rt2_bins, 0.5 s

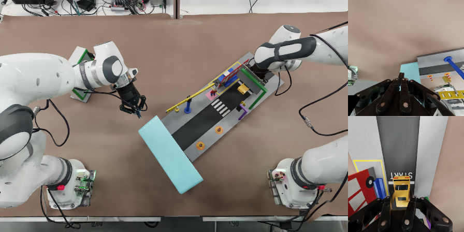R 452 -368 62, -18 20 -96, -76 -65 1, 43. L 255 191 135, -50 -26 -82, 43 -90 2, 0. Camera -80 21 1045, 34 1 -94, 0 -100 -1

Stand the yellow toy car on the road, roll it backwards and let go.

0 128 128 128 128 128 128 247 128 128 128 128 128 128 254
